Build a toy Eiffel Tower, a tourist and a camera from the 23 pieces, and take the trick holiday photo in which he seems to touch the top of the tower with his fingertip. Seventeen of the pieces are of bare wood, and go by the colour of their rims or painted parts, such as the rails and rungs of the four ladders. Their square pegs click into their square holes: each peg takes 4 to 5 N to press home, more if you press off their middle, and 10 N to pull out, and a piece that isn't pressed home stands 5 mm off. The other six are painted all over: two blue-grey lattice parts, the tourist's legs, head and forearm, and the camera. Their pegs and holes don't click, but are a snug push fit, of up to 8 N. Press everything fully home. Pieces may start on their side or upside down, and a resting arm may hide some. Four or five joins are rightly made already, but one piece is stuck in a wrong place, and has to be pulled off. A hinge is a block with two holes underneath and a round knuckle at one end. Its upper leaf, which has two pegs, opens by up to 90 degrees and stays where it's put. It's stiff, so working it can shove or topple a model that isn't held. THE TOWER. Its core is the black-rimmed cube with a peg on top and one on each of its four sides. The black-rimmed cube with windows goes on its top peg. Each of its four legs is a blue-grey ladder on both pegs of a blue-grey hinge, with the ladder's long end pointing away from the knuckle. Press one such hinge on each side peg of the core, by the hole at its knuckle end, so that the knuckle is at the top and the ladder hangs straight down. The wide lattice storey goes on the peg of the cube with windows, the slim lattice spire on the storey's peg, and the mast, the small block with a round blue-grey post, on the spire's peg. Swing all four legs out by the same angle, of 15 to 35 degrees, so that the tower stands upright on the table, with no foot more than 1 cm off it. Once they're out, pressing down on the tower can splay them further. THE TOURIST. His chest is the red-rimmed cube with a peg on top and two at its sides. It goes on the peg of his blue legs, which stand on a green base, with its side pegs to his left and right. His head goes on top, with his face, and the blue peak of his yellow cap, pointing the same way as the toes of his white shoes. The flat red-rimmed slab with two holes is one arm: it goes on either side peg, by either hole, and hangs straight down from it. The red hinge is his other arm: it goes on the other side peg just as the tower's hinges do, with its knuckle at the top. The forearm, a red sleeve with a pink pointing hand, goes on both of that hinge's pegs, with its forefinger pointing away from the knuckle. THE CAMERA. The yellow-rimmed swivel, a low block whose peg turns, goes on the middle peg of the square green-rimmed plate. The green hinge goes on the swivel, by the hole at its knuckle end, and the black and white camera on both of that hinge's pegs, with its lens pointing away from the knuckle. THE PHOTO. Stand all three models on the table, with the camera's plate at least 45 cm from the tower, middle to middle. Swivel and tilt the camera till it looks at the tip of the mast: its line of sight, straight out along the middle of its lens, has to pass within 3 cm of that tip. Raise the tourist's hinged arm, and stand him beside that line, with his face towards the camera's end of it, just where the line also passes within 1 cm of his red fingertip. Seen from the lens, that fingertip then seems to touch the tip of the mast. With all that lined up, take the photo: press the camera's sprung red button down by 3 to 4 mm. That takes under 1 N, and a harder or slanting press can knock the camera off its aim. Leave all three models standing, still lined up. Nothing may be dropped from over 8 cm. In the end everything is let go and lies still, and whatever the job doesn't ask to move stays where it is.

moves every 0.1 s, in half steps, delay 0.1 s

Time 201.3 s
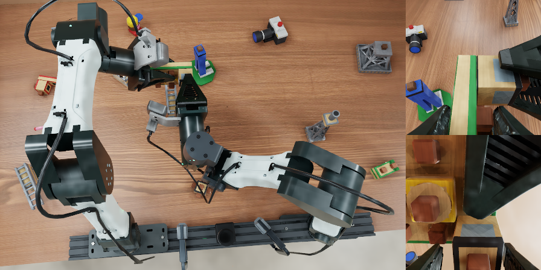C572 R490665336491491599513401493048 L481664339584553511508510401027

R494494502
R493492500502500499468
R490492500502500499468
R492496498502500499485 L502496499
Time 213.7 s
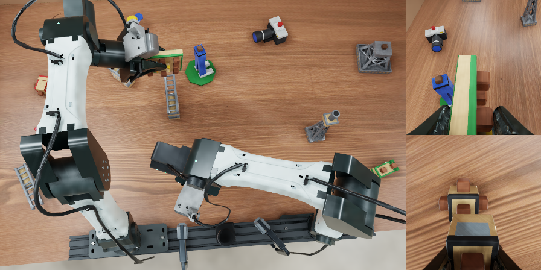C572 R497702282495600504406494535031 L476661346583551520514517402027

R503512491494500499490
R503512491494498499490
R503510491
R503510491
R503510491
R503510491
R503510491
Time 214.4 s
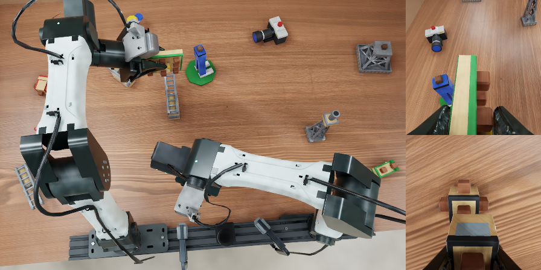C572 R497703281495600503406494535031 L476661346583551520514517402027

R503508493
R502506496
R501504497
R502504499
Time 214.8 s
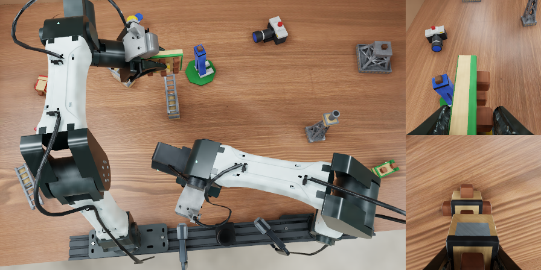C572 R497703281495600501406495534031 L476661346583551520514517402027

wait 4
R503504501499502498490
R503506501
R504508502498504497490
R504510502497504495490
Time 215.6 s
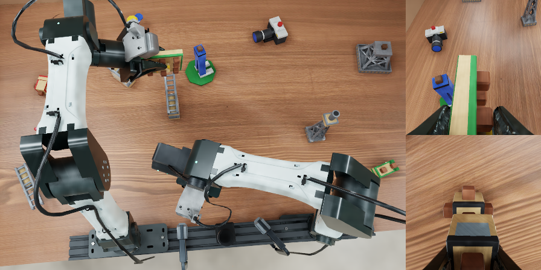C572 R498704280496600501406496534031 L476661346583551520514517402027

R502506503
hold
R499496503
R499494503
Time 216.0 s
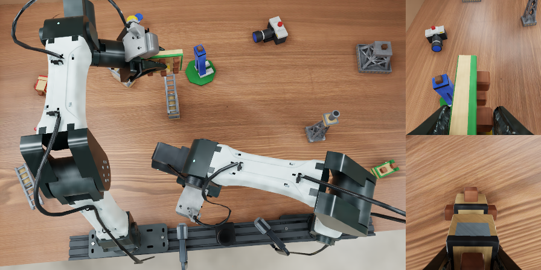C572 R498706281498600500406498535031 L476661346583551520514517402027

R499494503
R497494502
R497494502
R497494502
R497494502
R497494502
R496494501
R494494502
R494494502
R496498501503500501490
R497500499502498499490
hold
R496498501
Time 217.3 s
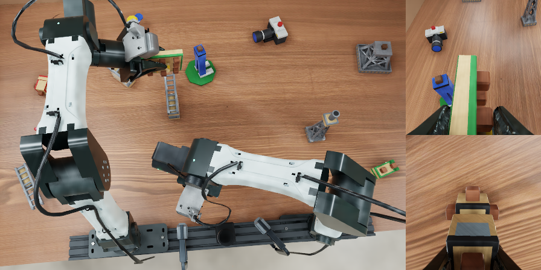C572 R498706281499600499406499535031 L476661346583551520514517402027

R496496501
R496494501
R496494501
R496494501
R496494501
R496494501
R494494502
R495496503
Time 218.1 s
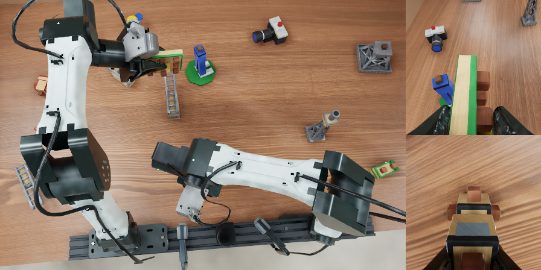C572 R498706281499600499406499535031 L476661346583551520514517402027

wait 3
R500504500
R500510500501500497490
R503514501
R504518499500500493490
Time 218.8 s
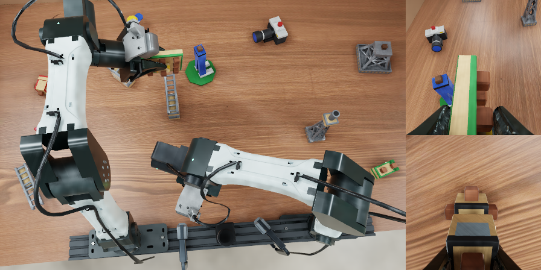C572 R498706281500600499406500535031 L476661346583551520514517402027

R503510501
R501504502502500499490
hold
hold
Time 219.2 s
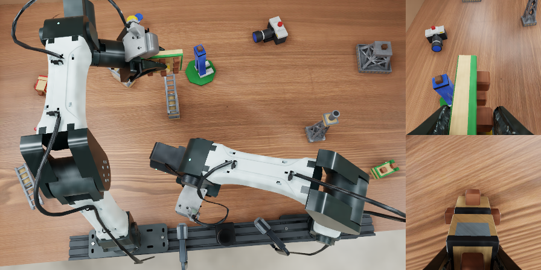C572 R498708281501600498406501535031 L476661346583551520514517402027

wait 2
R506514498502500499490
R508526497501500497490
R511528495
R517532493497500492490
R520534494498500490490
R520532494498500490490
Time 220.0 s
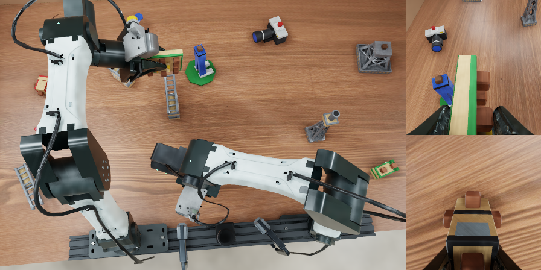C572 R498709281500600499406501535031 L476661346583551520514517402027

R520532494498500490490
R514522495497500492490
R508512497499500496490
R505508497499500498490
R501502497500500500490
R502504499
hold
R502504499
R502504499
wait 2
R502504499
R502504499
R502504499
R502504499
R503502498
R503504498
R503504498
R502502499
R502502499
R504508499
R509514499499500496490
R512520496497500492490
R515526497498500490490
R518532495496500488490
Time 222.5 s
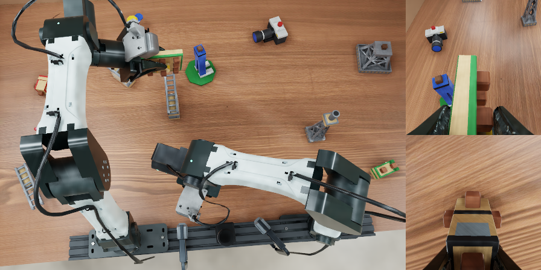C572 R498709281500600499406500535031 L476661346583551520514517402027

R523536494495500486490
R523536494495500486490
R523536494495500486490
R515526497498500490490
R506514498498500494490
R503508498498500497490
R499502498497500499490
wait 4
R500502500500500500538
R500502500500500500538
R503502501499500498523
R504502499
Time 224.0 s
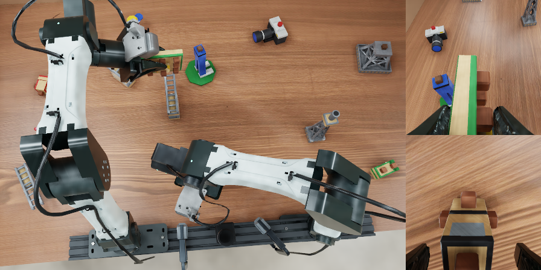C572 R497709281498600499406499535068 L476661346583551520514517402027

R504502499
R504502499
R508482497
R509464496499500496500
R511438509501504497500
R501412529506508505500
R492424530507506510500
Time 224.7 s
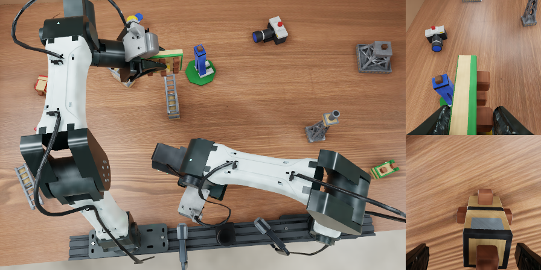C572 R500703281503600498407504536068 L476661346583551520514517402027

R503436547514514520500
R518448561518522522500
R528446568520530525500
R532450563520534525500
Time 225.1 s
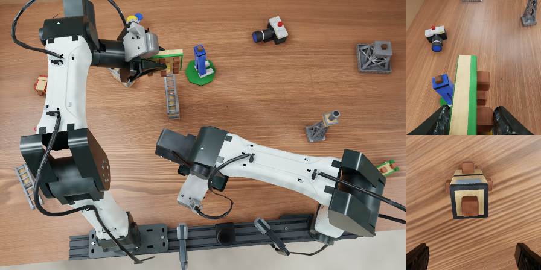C572 R501697288492600505410491544068 L476661346583551520514517402027

R529452553518534526500
R528452544517534527500
R525450539515536529506
R525450536513536530506
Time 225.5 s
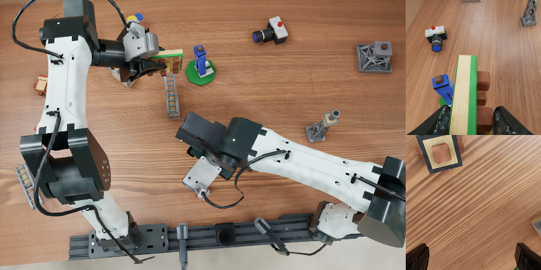C572 R503691296478596518422472555071 L476661346583551520514517402027

R524452532512538531500
R525452529510538532500
R522452524507536534500
R522452521503534537500
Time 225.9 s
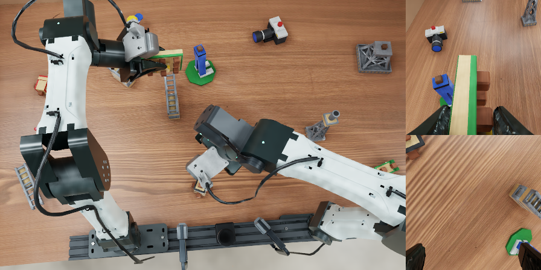C572 R505684301464589530439454565074 L476661346583551520514517402027

R521454517499534537500
R520454511497532538500
R516456506496530539506
R516456501494530541506
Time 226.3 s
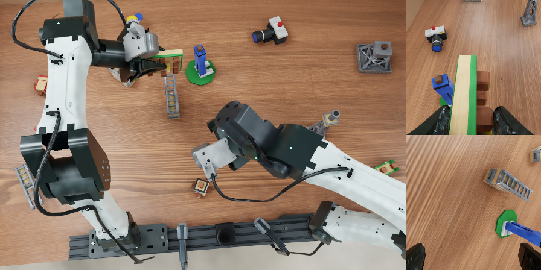C572 R507676304453579540461441571077 L476661346583551520514517402027

R517458500492528542500 L509498492496498501490
R517458500491528543500 L518498480491496501490
R519458499488528542500 L524492468484490501490
R518458497488526542500 L528484456477486502490
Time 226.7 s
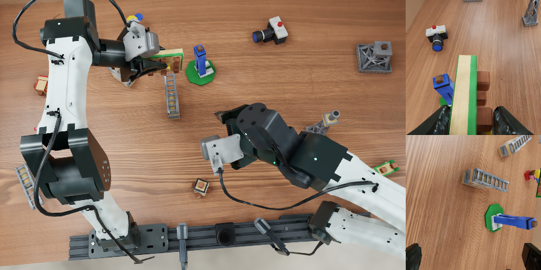C572 R509670305443567547485435575079 L477662345583552520516513402027

R518460497488526542500 L532470448473478499490
R518460495486526544500 L535466444469472497490
R521462495486526544506 L538466439464468493490
R524462496487526545506 L538468439460466491490
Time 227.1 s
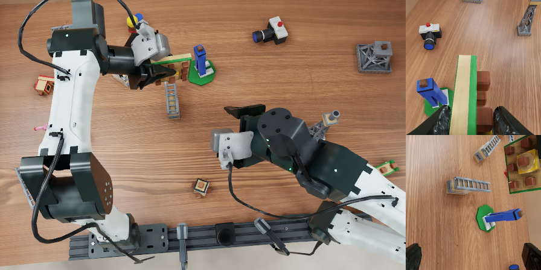C572 R512662305435553555513437576083 L484656337581553524527501404027

R525464495487526545500 L536472439456464489490
R524466493486526544500 L534476440455462487490
R522468490484524543500 L533478443455462485490
R519468485485522545500 L532478444457462484490
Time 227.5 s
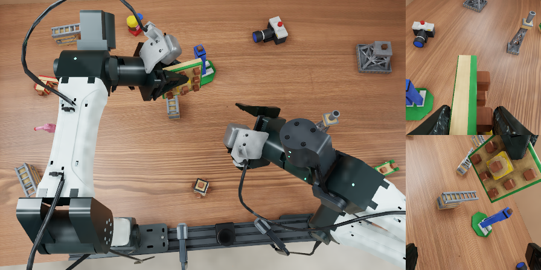C572 R514657304431541560533444576085 L490651330581552527539486409027

R521468485483520546505 L532478444456462482490
R522470482483520546505 L531480447455462480490
R522472482482520544500 L530482448455462477490
R522476482480520545500 L526484450455464477490
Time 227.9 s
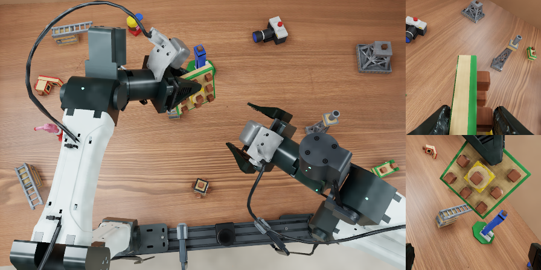C572 R516652301428527564551459575089 L496646322582548531550467420027

R522476482480520545500 L525486451456464475490
R524474481481518547500 L525486456457466474490
R521474478481518547500 L524488457457468474490
R525474476480518548500 L521490461456470475490
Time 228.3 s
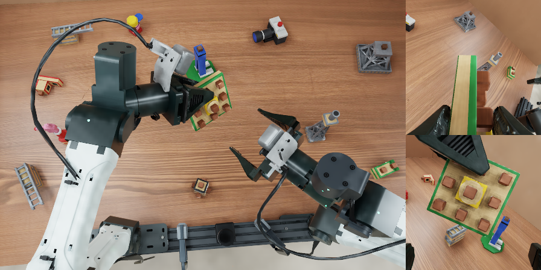C572 R519646296427513567564478574089 L502641314584541535553448433027

R523474470480518545506 L516494470461472479490
R522476472482518541506 L510498479467476481490
R520482484486518532500 L502504489476480487490
R514488510488518521500 L498508494483484493490
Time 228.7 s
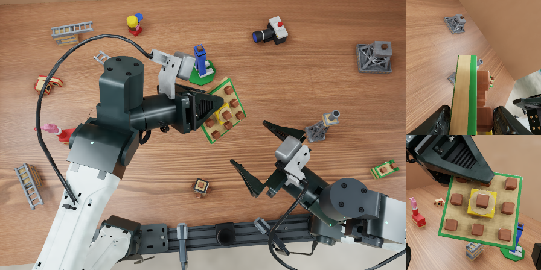C572 R519642289426503568568498574094 L505638310586536536551433446027

R506492523492516513500 L498508497488488496490
R496496522493510507500 L498506497492490498490
R490502521495506503500 L496506498494492499490
R493502517497504502500 L496504498497492499490
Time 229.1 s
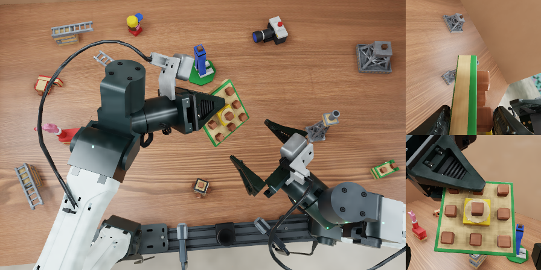C572 R519640292431499572572505569094 L506638309586536536551428452027

R490502514 L496504501500494500490
R488504511 L496504501
R485506513 L496504501
R488506508 L496504501
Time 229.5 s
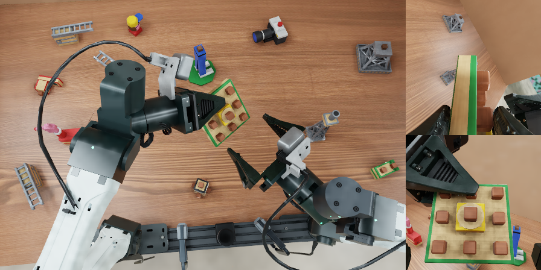C572 R517640294432499573573505568094 L506637309586536536550428452027

R492504503 L496504501
R494502499 L496504501
L496504501
L496504501
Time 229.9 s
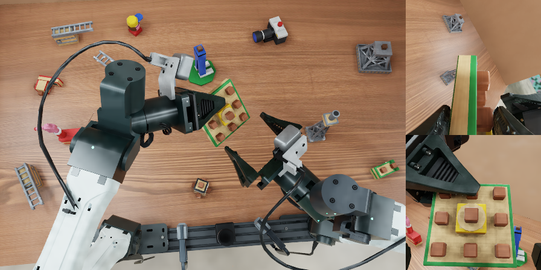C572 R517640295432500573573505568094 L506637309586536537550428452027

L496504501
L497504499
L498506501
L500504500
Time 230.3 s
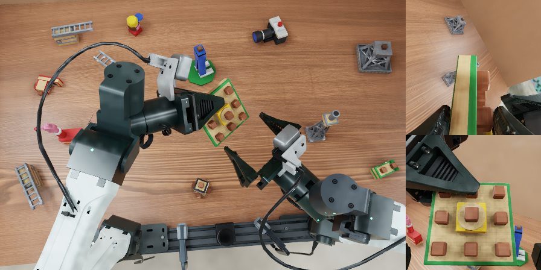C572 R516641295431500573573505569094 L505638309585536538552429453027

hold
hold
hold
R492494510
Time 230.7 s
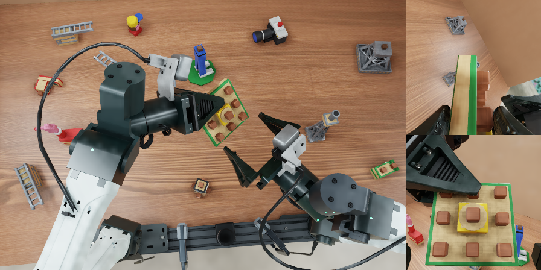C572 R516641295431500572572506569094 L505638309585536539552429453027

R482490520501500502500
R475482524502498506500
R476472522503496508500
R479470519505496507500
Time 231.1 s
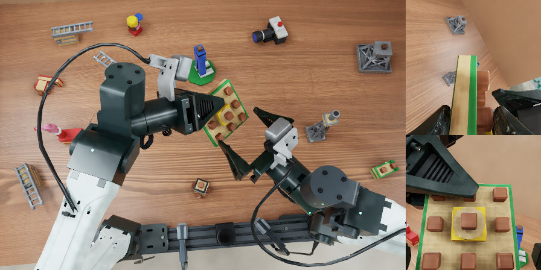C572 R513642299432501573573506568094 L505638309585536538552429453027

R480468516505496507500
R482470513505496507500
R487470509505498507500
R488470508505498507500
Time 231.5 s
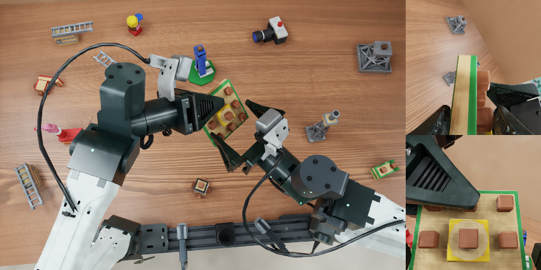C572 R509642302431501573573506569094 L505638309585536538552429453027

R493474505503498505500
R498480501
R501482497
R502482499
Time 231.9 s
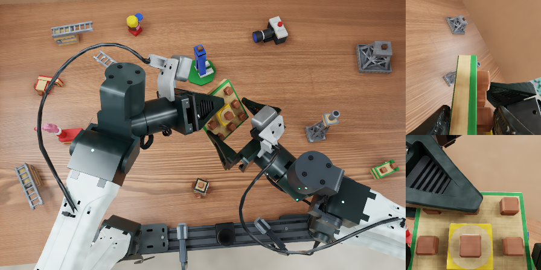C572 R509642303431501572572506569094 L505638309585536539552429453027

R502484499
R502486499
R503486498
R503486498
R502486499
R502488499
R503486498
R503486498
R502488499
R502488499
R502488499
R503488498
R503488498
R506486498501502502500
R508484497
R509478496502504503500
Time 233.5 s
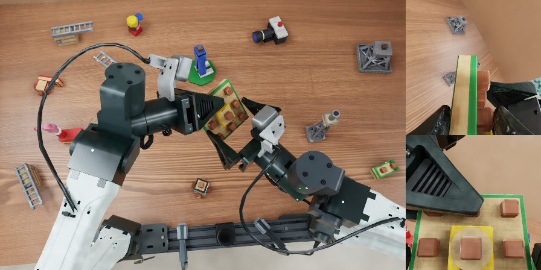C572 R509642303431502572572506569095 L505638309585536539552429453027

R512470496505504507500
R506478498503502505500
R500482500
R500482500
R503482501
R504478499
R506478498
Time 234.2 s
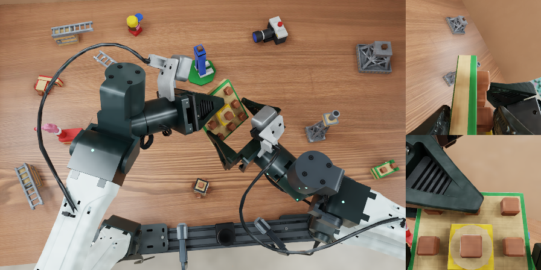C572 R509642303431502572572506569095 L505638309585536539552429453027

R506480498
R504480499
R504480499
R504480499
R504480499
R504480499
R504480499
R504478499
R506480498
R505480497502500503500
R502482496
R503478493
R504472495505502504500
R505474497503502505500
R503478498503502505500
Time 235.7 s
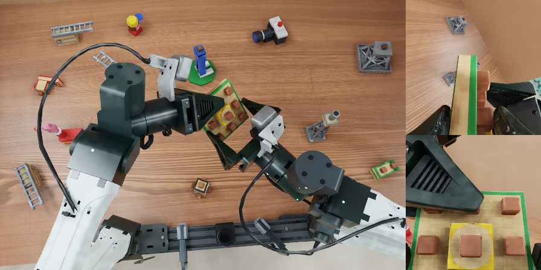C572 R509642303431502572572506569095 L505638309585536539552429453027

R503478498503502505500
R503478498503502505500
R505476497503502505500
R505476497503502505500
R503478498503502505500
R503480498
R503480498
R503480498
R503480498
R503480498
R502482499
R502484499
R502484499
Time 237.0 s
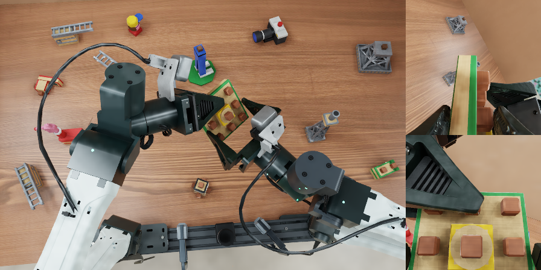C572 R509642303431502572572506569095 L505638309585536539552429453027

R502482499
R502482499
R502482499
R503482498
R503482498
R503486501
R502490499
R502490499
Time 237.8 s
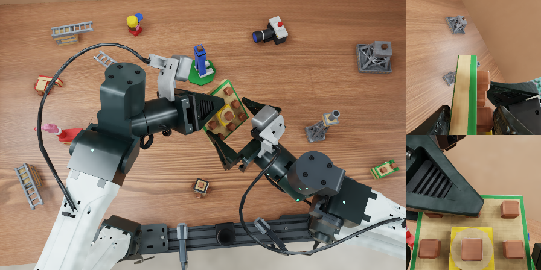C572 R509641303431501572572506569095 L505638309585536539552429453027

R502490499
R500490500
R500490500
R502492499
R502492499
R502494499
R501494502
R500494500
R500494500
R502494499
R503494501
R503494501
R500494500
R500494500
R500494500502500499467
